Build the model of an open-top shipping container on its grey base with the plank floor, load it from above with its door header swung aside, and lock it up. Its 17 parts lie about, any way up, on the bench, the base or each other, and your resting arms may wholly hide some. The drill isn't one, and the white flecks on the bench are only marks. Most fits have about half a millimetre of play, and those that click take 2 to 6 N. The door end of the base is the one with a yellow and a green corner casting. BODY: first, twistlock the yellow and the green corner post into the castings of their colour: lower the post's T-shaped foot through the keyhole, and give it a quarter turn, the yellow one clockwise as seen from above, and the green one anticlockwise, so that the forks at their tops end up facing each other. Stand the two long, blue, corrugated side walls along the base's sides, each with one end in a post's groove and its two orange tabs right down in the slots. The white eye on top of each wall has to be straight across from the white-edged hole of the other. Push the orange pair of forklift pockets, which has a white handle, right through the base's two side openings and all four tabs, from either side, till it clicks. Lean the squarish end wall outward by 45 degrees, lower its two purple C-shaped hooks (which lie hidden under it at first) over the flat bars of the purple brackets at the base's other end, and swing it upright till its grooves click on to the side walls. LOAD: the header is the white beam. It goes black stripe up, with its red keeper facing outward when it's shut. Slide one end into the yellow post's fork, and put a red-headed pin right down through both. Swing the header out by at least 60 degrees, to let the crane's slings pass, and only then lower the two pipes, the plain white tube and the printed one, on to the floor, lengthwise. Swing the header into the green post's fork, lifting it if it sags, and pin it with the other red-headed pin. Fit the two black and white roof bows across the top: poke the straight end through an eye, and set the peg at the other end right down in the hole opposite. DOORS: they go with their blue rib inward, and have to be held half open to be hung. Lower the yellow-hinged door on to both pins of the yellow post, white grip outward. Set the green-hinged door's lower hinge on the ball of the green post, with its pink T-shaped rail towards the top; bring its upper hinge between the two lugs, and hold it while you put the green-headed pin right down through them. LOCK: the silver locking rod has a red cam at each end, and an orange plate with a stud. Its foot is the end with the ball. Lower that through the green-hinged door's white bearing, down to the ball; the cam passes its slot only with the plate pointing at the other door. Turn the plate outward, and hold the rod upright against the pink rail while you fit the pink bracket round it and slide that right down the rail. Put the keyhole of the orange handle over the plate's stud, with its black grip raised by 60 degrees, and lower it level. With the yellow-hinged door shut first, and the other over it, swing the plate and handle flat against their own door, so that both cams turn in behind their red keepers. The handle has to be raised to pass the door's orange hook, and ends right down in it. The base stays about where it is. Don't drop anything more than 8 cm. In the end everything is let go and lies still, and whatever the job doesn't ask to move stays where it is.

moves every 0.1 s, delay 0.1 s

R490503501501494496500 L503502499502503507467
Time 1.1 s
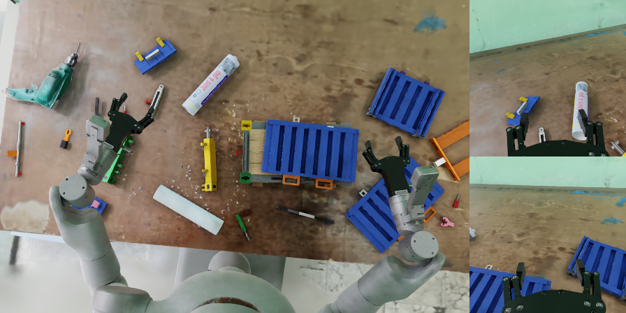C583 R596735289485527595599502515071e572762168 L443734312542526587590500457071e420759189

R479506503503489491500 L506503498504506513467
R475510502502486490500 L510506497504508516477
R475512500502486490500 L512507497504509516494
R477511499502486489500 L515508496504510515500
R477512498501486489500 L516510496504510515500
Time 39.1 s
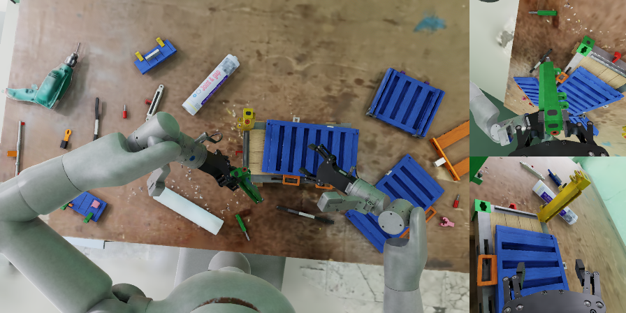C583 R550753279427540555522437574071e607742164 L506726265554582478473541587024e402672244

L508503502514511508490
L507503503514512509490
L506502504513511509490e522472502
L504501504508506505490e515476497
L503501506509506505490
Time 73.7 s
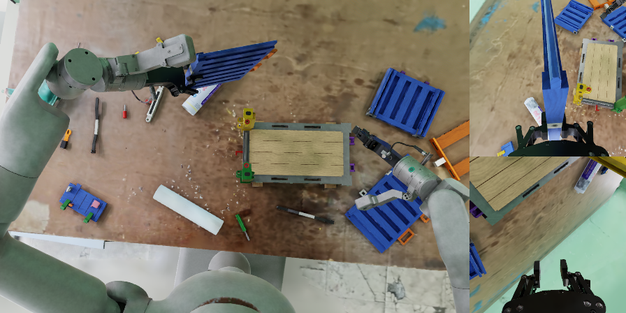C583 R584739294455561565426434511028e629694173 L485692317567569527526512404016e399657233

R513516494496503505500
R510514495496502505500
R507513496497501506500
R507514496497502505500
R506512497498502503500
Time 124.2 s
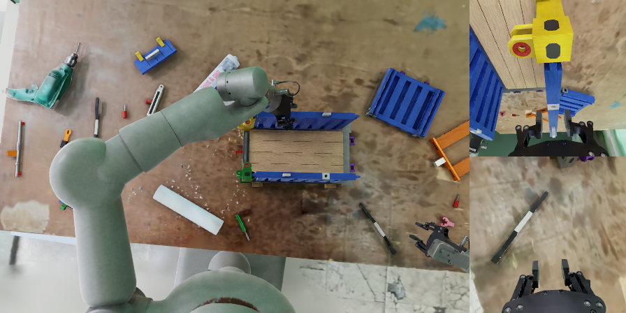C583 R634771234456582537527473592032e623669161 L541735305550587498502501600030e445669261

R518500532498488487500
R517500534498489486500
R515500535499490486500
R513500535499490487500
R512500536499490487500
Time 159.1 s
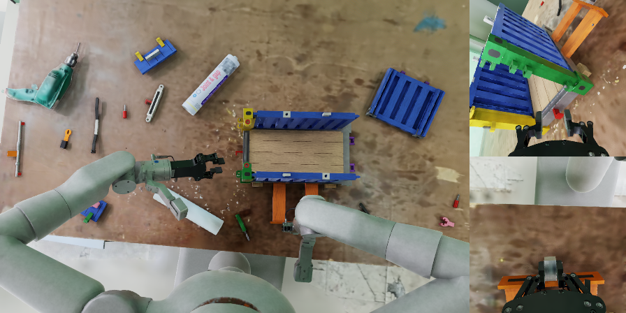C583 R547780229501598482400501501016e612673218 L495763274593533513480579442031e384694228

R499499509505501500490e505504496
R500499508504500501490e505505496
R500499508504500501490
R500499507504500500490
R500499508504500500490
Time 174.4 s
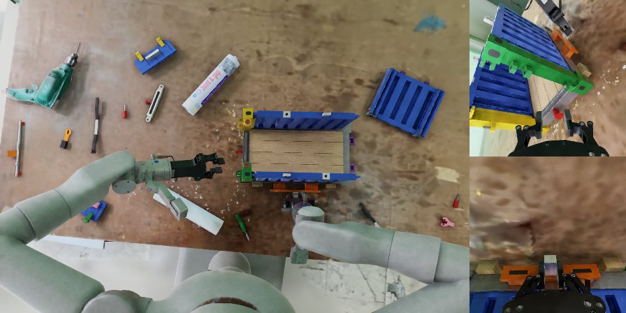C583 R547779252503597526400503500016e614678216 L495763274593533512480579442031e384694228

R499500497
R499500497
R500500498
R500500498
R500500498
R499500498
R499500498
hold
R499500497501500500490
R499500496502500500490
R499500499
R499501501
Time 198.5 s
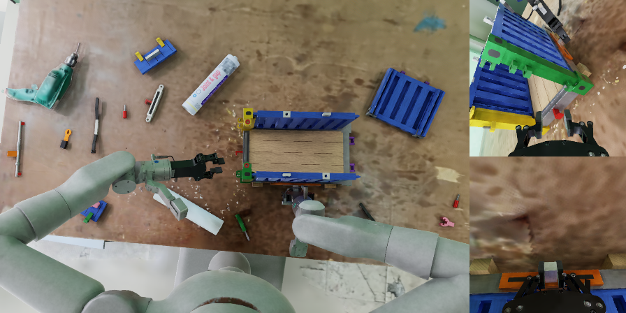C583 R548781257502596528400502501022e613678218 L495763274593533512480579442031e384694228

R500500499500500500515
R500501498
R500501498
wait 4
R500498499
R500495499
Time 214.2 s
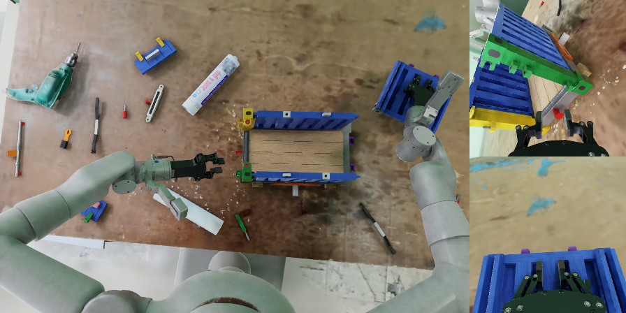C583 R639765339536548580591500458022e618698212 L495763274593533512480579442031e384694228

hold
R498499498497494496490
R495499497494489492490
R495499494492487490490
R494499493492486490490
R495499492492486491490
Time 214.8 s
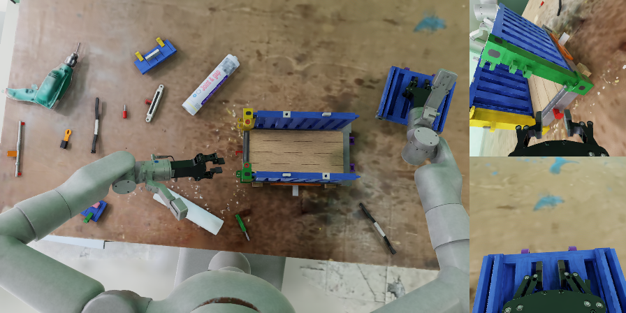C583 R636764337528552581596484477022e619696210 L495763274593533512480579442031e384694228

R496500491492486492490
R496499490491487493490
R497499488491487493490
R496498487491486494490
R497498485490486495490
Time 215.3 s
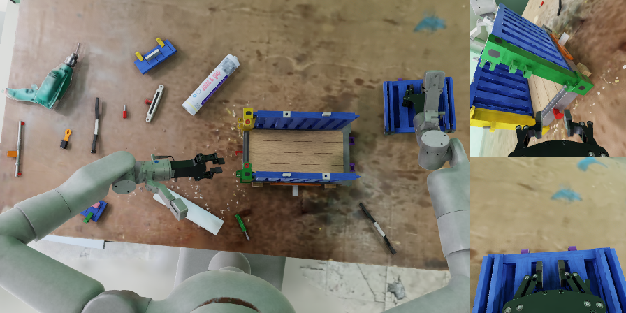C583 R633765332515562577595470506022e621691207 L495763274593533512480579442031e384694228

R497496483489486496490
R496495482489487496490e504493491
R495493481489487497490e504494491
R492492481489486500490
R491490480489486500490
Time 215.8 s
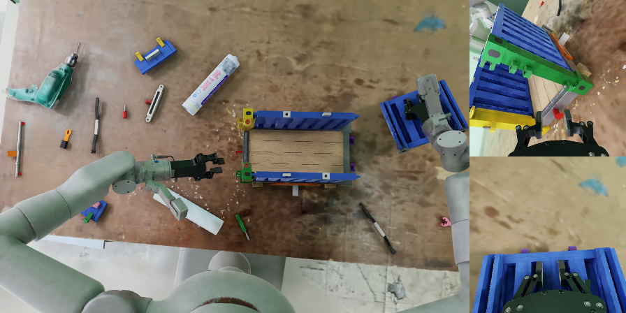C583 R629763322499576565588470537022e623686203 L495763274593533512480579442031e384694228

R491489479490487499490
R487488479490487500490
R484488478490486500490
R483489479490485500490
R480490480490484500490
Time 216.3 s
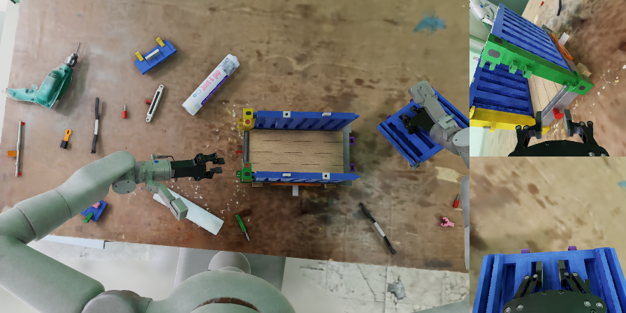C583 R622758310484587547574479563022e623681202 L495763274593533512480579442031e384694228

R479492481491484499490
R479494481492484498490e499497501
R478497480492484498490e499498502
R476500480492484498490
R478504480492484497490
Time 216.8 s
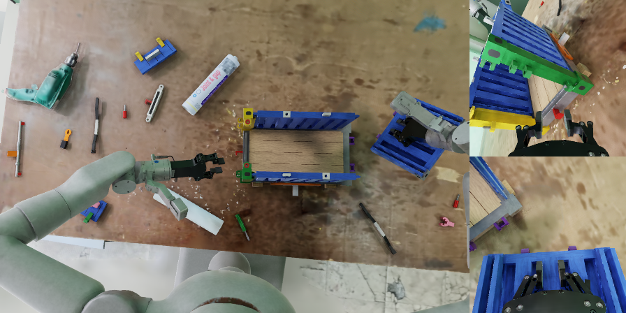C583 R612756299477593527552488584022e621677203 L495763274593533512480579442031e384694228

R478504482493483497490
R479506482494483496490
R479508483494483496490
R486506489496490497490
R489506491497491497490
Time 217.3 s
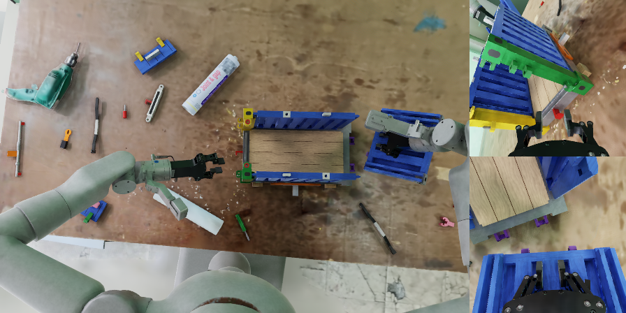C583 R602758292477597512527495596022e620675205 L495763274593533512480579442031e384694228

R488507490497489497490
R486508489496489498490
R492505493497494499490
R494505495498495499490
R494506494498495498490
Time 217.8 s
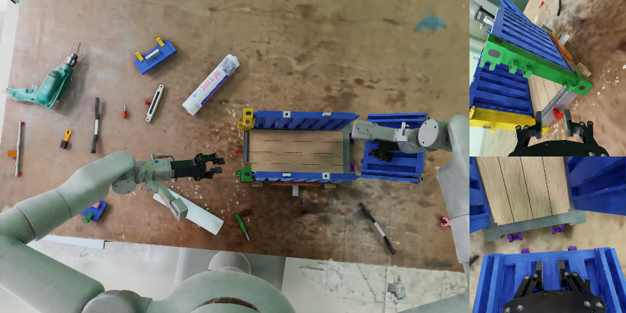C583 R598760288479598505512497599022e619674207 L495763274593533512480579442031e384694228

R493506493498495498490
R494505494498495499490
R495504495498495499490
R495505495498496499490
R495506494498496499490
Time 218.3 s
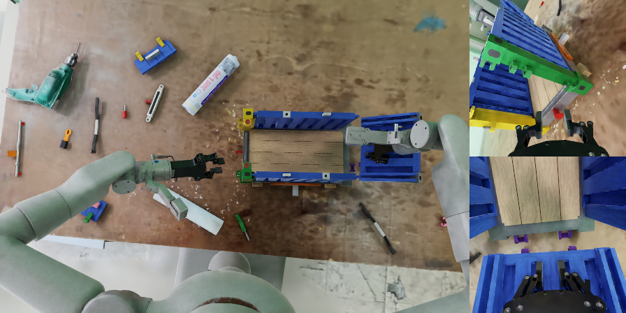C583 R595762286481598502504499600022e618674208 L495763274593533512480579442031e384694228

R496505495499497499490
R498503497
R499502498
R500502499
R500502499
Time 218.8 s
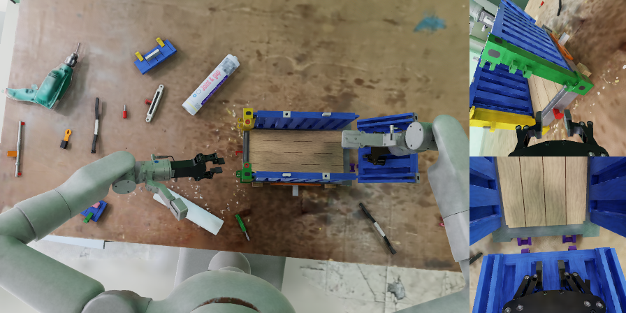C583 R595763285482598501502499600022e618674208 L495763274593533512480579442031e384694228

R501502499
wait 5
R498500499
R495501499500500499490
R496501499
hold
R500500501
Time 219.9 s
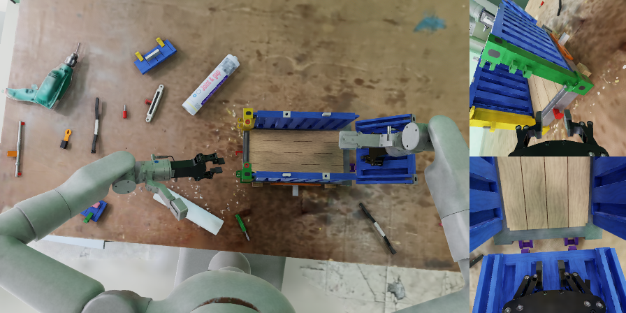C583 R594764285482598501502500600022e618674209 L495763274593533512480579442031e384694228

R498501501
R498502500
R497503499
R498503500
R498503500
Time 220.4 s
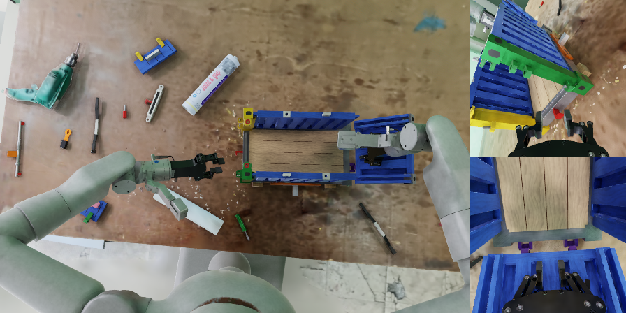C583 R593764285483598501502499600022e618674209 L495763274593533512480579442031e384694228

R497502500
R497502500
R497502500
R496503500
R495502500
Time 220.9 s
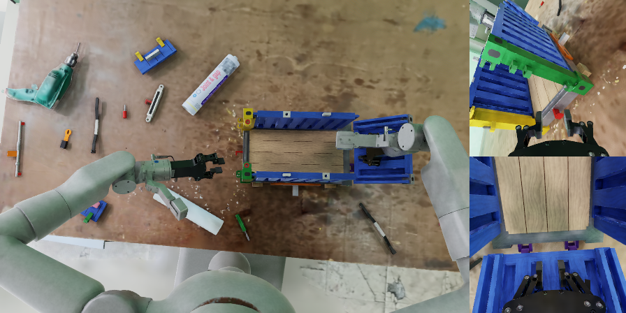C583 R592765285483599501502499600022e617674209 L495763274593533512480579442031e384694228

R495502500
R495502500
R495502500
R495502500
R495502500
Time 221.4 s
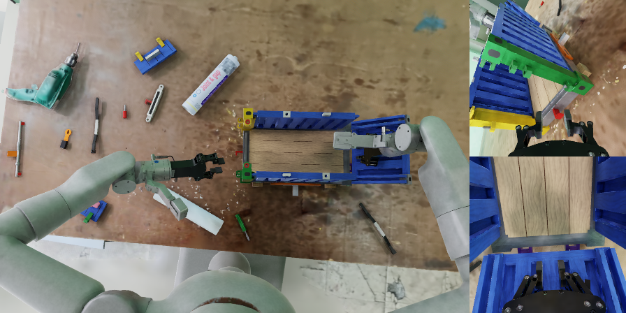C583 R591767285483599501502499600022e617674210 L495763274593533512480579442031e384694228

R496501500
R497500500
R498499500
R498499500
R498499500
R498499500
R498499500
hold
R496499500499500494490
R494500500498500488490
R493500500499499485490
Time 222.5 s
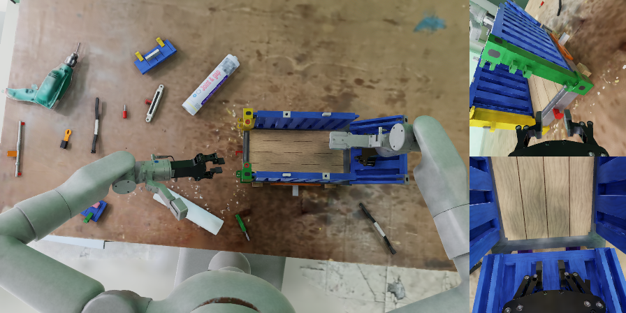C583 R590767285491600500503500600022e615673212 L495763274593533512480579442031e384694228

R494500500499499485490
R494500500499499486490
R494501500499499486490e486495516
R494502500500499485490e485496517
R494502500500500485490
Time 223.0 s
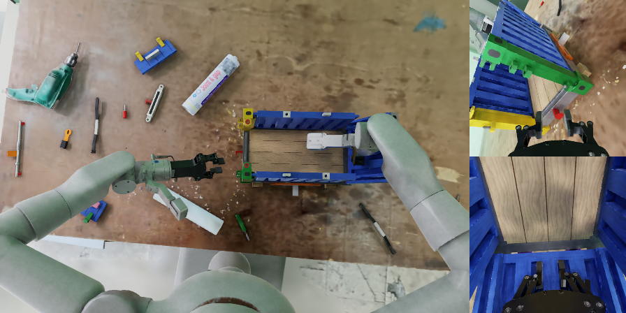C583 R587768285517599499503500600022e608669220 L495763274593533512480579442031e384694228

R494503500499499485490
R495503500499499485490
R497502500499499491490
R497502500500499491490
R497503500500500488490
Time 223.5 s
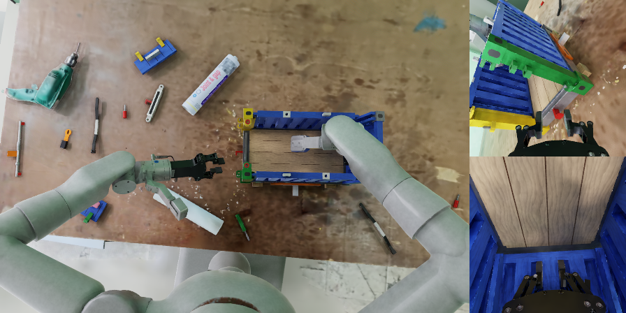C583 R585769285539592499502500600022e599667228 L495763274593533512480579442031e384694228

R498503500499500491490
R499502500499500497490
hold
hold
hold
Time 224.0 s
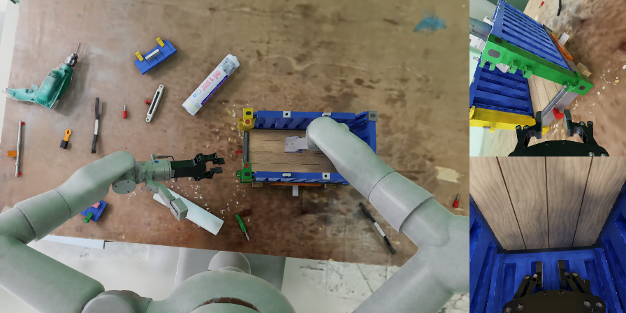C583 R584769285544590499502500600022e595667231 L495763274593533512480579442031e384694228

R501500500500500500514
R500500500500500500508
R500500500500500500507
hold
R500497500
R499494500
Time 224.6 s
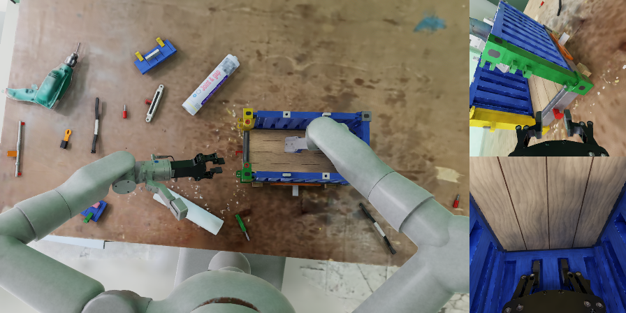C583 R584769285543590499502501600030e594666231 L495763274593533512480579442031e384694228

R494484501
R489476502
R485469503
R484466503
R495455504504499502471e497469482
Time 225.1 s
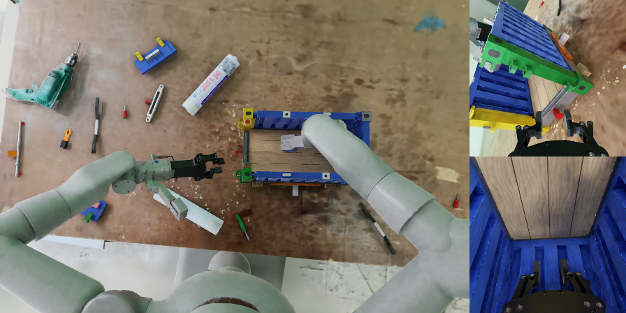C583 R578758285543590498502501600030e594659227 L495763274593533512480579442031e384694228

R507446504507498504471e510466469
R515440503510497506481
R512441499510497508500
R509443498511495511500
R508445499512493513500
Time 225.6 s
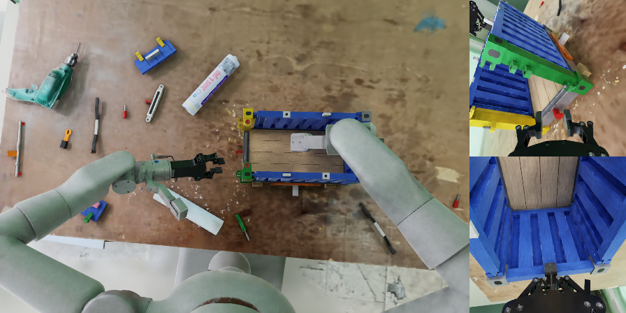C583 R581732285531594513496488599000e602650211 L495763274593533512480579442031e384694228

R509457501513493514500
R509468504513492513500
R516485507512492513500
R522496511512493514500
R527512509510495512500
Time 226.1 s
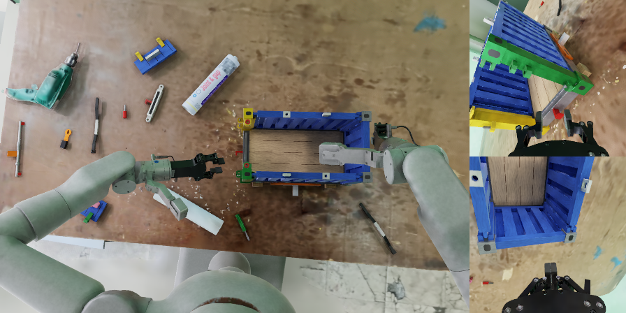C583 R587719288505593535486466593000e616656193 L495763274593533512480579442031e384694228

R527519506508498509500
R523521502505499507500
R518517502504499506500e513531487
R511510501502500504500e509523494
R507512499502500505500
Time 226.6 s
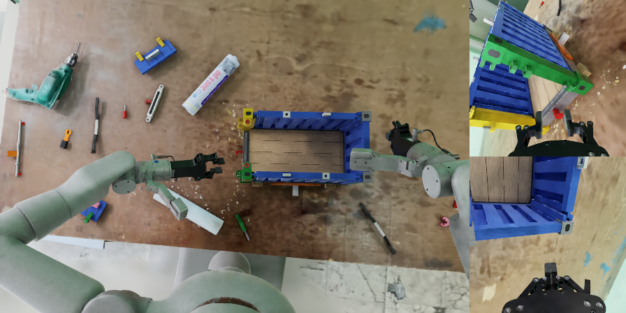C583 R596726290493589545487455588000e625670184 L495763274593533512480579442031e384694228

R506512498504499504500
R507512497504499504500
R506510497503499504500
R505508498502499503500
R504508499502499502500
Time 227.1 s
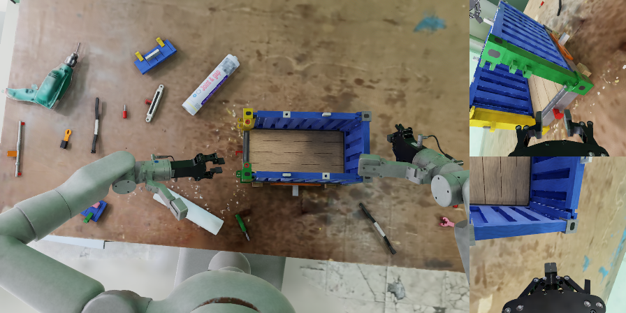C583 R598730290487586550488449585000e627677179 L495763274593533512480579442031e384694228

R504508499502500502500
R505508498502500502500
R504507498502499502500
R503505498
R502503499
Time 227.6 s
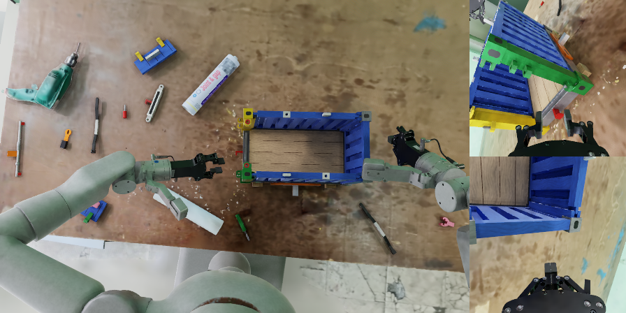C583 R600732290483583553488445583000e628680177 L495763274593533512480579442031e384694228

hold
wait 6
R499508504
R498515509499501501500
R496520510
R496519510
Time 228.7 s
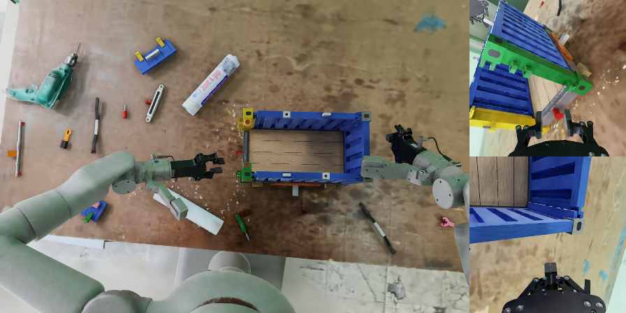C583 R599737293483583553489445583000e628680178 L495763274593533512480579442031e384694228

R497513505e500505508
R492507502e501506506
R488505502
R488504501
R489499501
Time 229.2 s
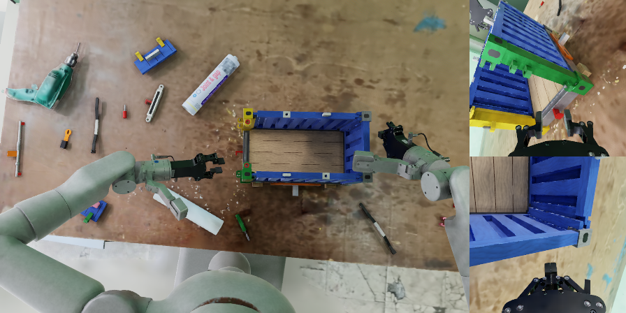C583 R596741295483584552489446584000e627680182 L495763274593533512480579442031e384694228

R490498501
R490498501
R493498501
R493498501
R492498501
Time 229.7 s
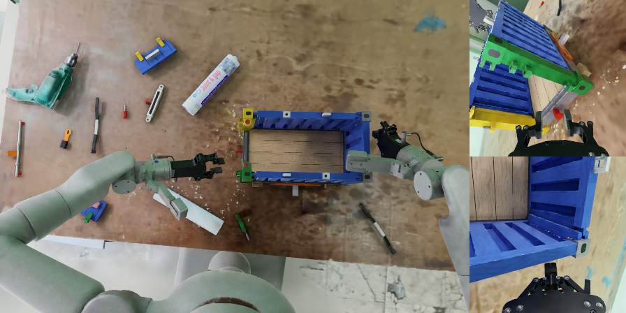C583 R593741295483584552490446584000e627679183 L495763274593533512480579442031e384694228

R491498501
R494499500
R497499500
R498499500
hold
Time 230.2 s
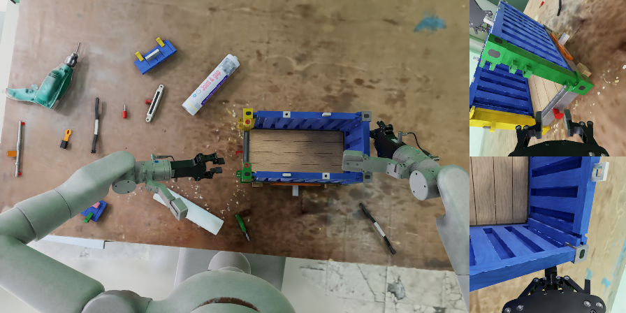C583 R591741295483584552489446584000e627678184 L495763274593533512480579442031e384694228

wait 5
R498500500
R498500501
R497500501
R498499500
R498499500
R497500500
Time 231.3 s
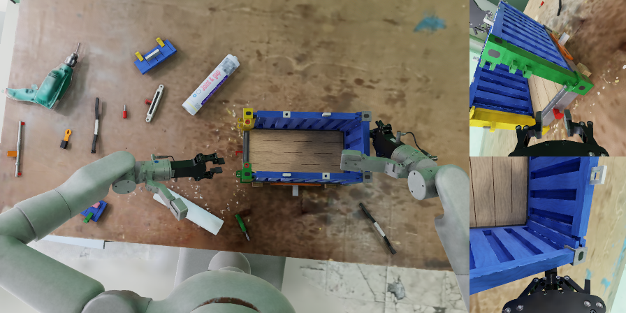C583 R590741295483584552489446584000e627678184 L495763274593533512480579442031e384694228

R496500500
R496499500
R495499500
R495499500
R496500500
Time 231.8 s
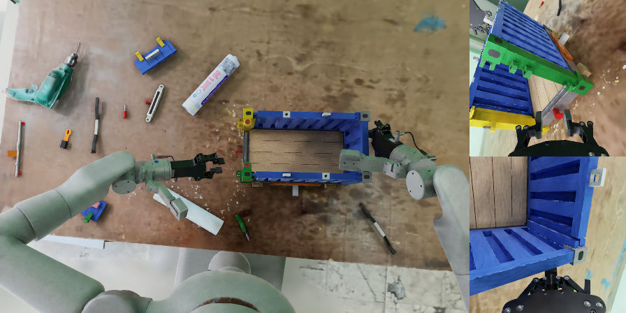C583 R589741295484584552489446584000e627678185 L495763274593533512480579442031e384694228

R496500500
R496500500
R496500500
R495500500
R496500499
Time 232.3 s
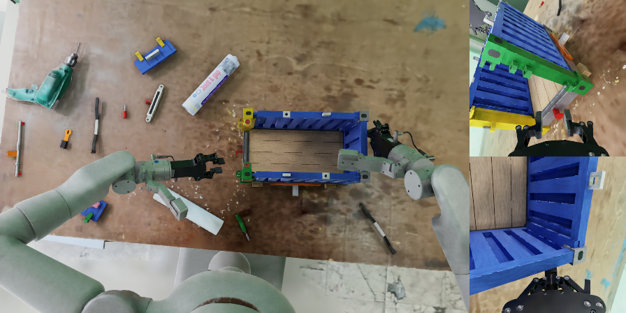C583 R589741295484584552490446584000e627678185 L495763274593533512480579442031e384694228

R496500499
R496500499
R496500499
R496500499
R496500499
R496500499
R496500499
R503499499500498500500
R510499498501497500500
R511492494
R509486490
